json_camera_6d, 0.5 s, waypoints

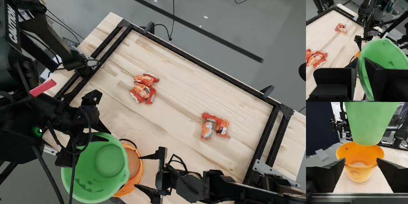R -46 236 509, -96 -4 28, 12 -95 28, 80. L -123 89 396, 61 48 63, -13 84 -52, 13. Camera 703, 0 -29 -96
{"right": {"position": [-0.046, 0.236, 0.509], "rotation": [-0.256, -0.308, -0.917, 0.123, -0.951, 0.285], "gripper": 0.080}, "left": {"position": [-0.123, 0.089, 0.396], "rotation": [0.784, -0.233, -0.575, -0.129, 0.845, -0.519], "gripper": 0.013}}

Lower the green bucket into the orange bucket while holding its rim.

{"right": {"position": [-0.045, 0.238, 0.513], "rotation": [-0.278, -0.306, -0.911, 0.122, -0.952, 0.282], "gripper": 0.080}, "left": {"position": [-0.112, 0.103, 0.391], "rotation": [0.780, -0.246, -0.575, -0.120, 0.844, -0.523], "gripper": 0.000}}
